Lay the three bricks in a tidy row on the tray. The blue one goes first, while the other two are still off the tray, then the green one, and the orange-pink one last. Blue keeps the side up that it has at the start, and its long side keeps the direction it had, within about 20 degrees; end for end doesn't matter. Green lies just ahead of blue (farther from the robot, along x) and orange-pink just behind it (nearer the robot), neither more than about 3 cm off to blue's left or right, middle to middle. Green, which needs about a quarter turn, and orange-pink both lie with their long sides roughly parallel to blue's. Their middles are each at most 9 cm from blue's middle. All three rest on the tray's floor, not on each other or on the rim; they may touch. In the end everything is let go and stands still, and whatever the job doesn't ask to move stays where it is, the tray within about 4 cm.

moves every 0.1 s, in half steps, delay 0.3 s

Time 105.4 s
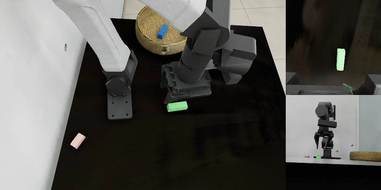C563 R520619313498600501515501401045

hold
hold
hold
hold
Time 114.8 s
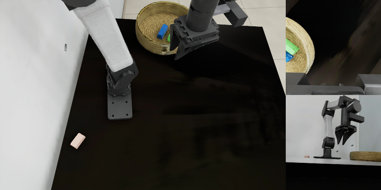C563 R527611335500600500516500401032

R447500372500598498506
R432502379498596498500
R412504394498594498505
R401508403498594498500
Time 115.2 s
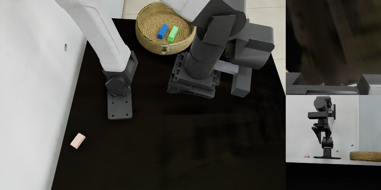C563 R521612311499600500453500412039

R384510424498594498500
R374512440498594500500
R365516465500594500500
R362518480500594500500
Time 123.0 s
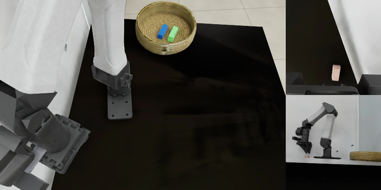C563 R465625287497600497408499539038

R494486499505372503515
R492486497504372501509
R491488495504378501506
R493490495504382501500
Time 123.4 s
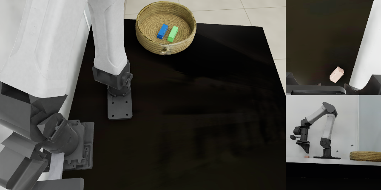C563 R464624287499600498402498479056

R495490493504400499500
R497490492504414499500
R501490492502438500500
R503488490500456500500
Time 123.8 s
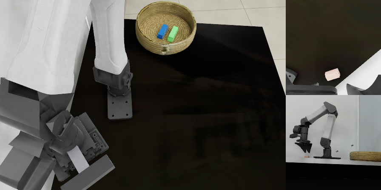C563 R461623285499600499423499436062

R505488493498472500500
R507488495498480500500
R510488497498486500500
R510488497498488500500
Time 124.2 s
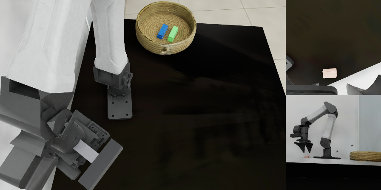C563 R460623284500600500442500418062

R510488499498490500500
R510488497498490500500
R507490495496492501500
R503494495
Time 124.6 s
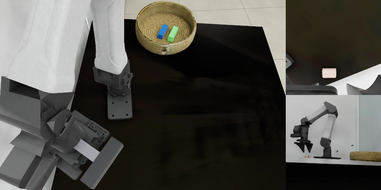C563 R460623284500600501445501416062

R502496498
hold
hold
hold
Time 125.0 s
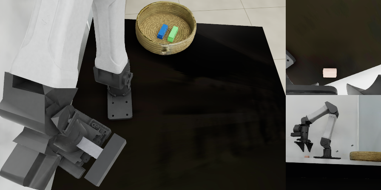C563 R461622284499600500448499414062

hold
R503516508502504500500
R506532515504508497500
R509554521508508497500
R510572529514508496500
R510566529514506496500
R510554527512506496500
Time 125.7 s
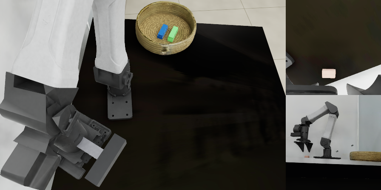C563 R461624283499600497448497415062

R507534521506504497500
R507526519506504497500
R507522521506504497500
R505520519506504499500
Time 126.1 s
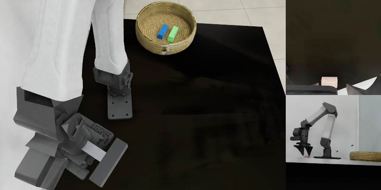C563 R461630284499600499447499415062

R505518519506504499500
R505518519506504499500
R504514516506504499500
R501508510
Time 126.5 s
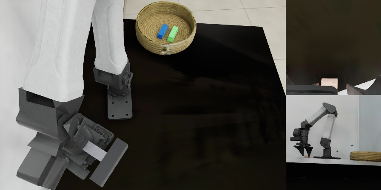C563 R461631284500600499447499415062

R501504506
R501504504
R498502502
hold
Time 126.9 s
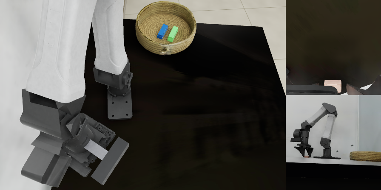C563 R462632286500600500446500416062

hold
hold
R500500500500500500460
R500500500500500500460
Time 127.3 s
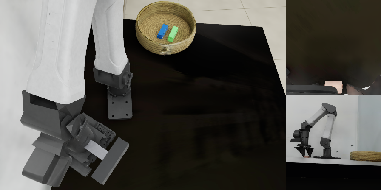C563 R462633286500600501445501416062

R500500500500500500460
R500500500500500500466
R500500500500498500467
R500500500500500500467
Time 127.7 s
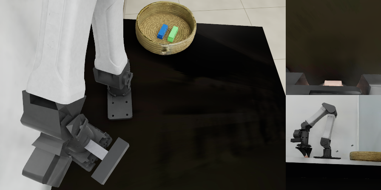C563 R462633286500600501445501416033

R493472481492500503490
R489444463484500504490
R515404465482498505490
R542370468481498505490
R594374480482498503490
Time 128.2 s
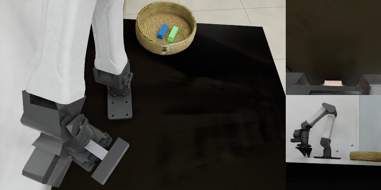C563 R462631287501600502445502416033

R631392487482504499490
R654432500489508496490
R657462507493516495490
R655478526497520494490
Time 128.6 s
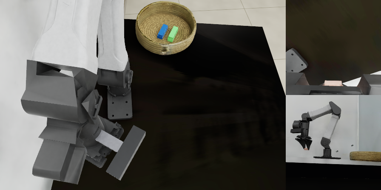C563 R473616285500600499453499412033

R652484542499522494490
R641484564497524494490
R633484581497524492490
R616482602499522492490
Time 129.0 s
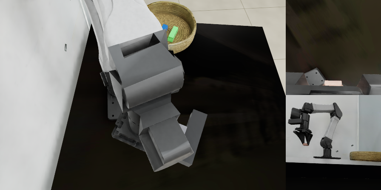C563 R499611288500600499459499409033

R604482616499522492490
R572486633499522492490
R548490645501522494490
R514494650501522496490
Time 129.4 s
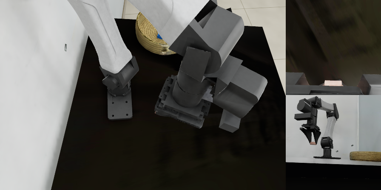C563 R520611306500600500461500408033

R488498651502522498490
R483492658504522497490
R492482665505522495490
R487480672505522495490
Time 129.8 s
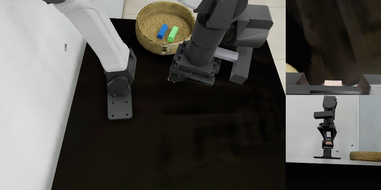C563 R525611331501600500463500407033

R488480678506524497490
R485480676508524497490
R487482674507524495490
R489492647507522495490
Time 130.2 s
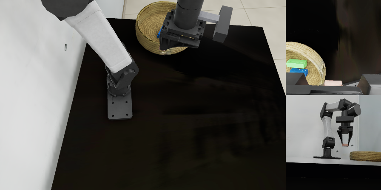C563 R519611358500600499466499406033

R494504622508520497490
R493528566500518500490
R490546526496512503490
R493536507496508503490
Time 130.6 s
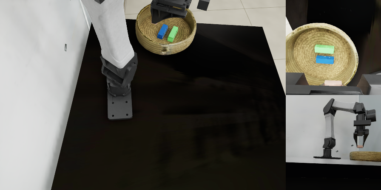C563 R515613382500600500462500407033

R491528495494506503490
R496512499
R498504500
hold
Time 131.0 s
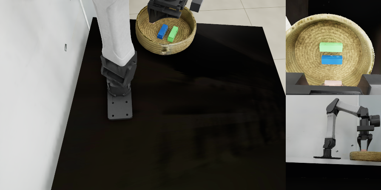C563 R515619385499600499458498409033

hold
R500512500
R500524500
R498536498
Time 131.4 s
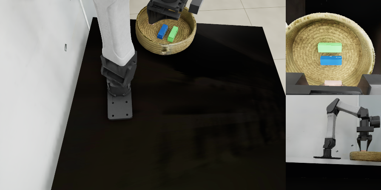C563 R514619385499600499457498410033

R497544496
R497542494
R497536494
R497526496
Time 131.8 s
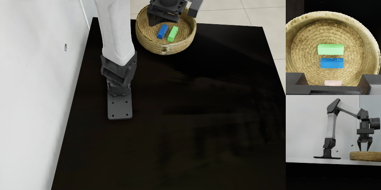C563 R515624386500600500457500410033

R498520498
R500512498
R498506498
hold
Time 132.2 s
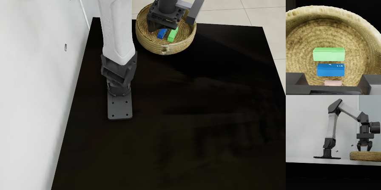C563 R514629385500600499457499410033

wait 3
R500502500500500500519
R500502500500500500519
R500502498500500500518
hold
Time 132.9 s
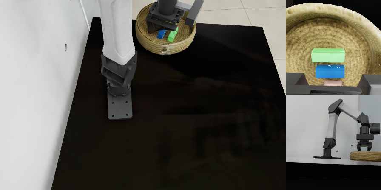C563 R514630385499600499457499410033

hold
hold
hold
R513470516507500495500
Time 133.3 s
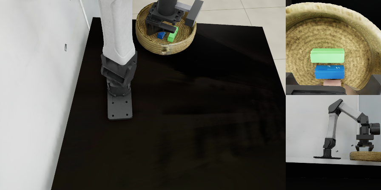C563 R514630385499600499457498410052

R523442533515500492500
R521400531515500492500
R520362529517500489500
R515358518513500492507
R510372511509500493507
R505418503504500497505
R502450502502500498500
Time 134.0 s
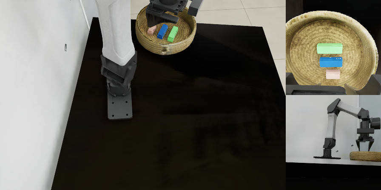C563 R515616386499600499457499410054

R505468503
R507474507506500497500
R508474511507500495500
R508474511507500495500
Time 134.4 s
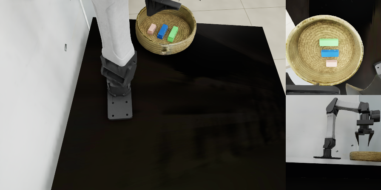C563 R513609384497600496457495410059

R508474511507500495500
R508476511507500495500
R507480509508500497500
R505486505506500497500
R502490502
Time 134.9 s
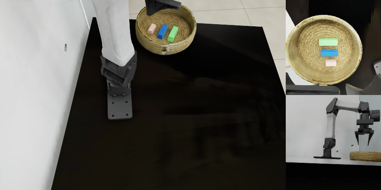C563 R514608385498600496457496410059

R502492500
hold
hold
hold
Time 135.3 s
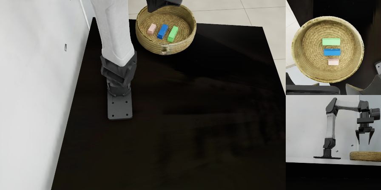C563 R514606386499600499457499410059

hold
hold
hold
hold
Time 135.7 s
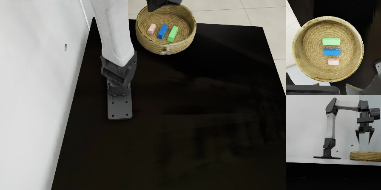C563 R514605386500600499457499410059

hold
hold
hold
hold
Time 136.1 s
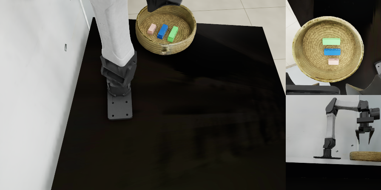C563 R514605386500600499457499410059

hold
hold
hold
hold
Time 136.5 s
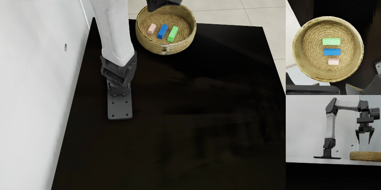C563 R514605386500600499457499410059

done
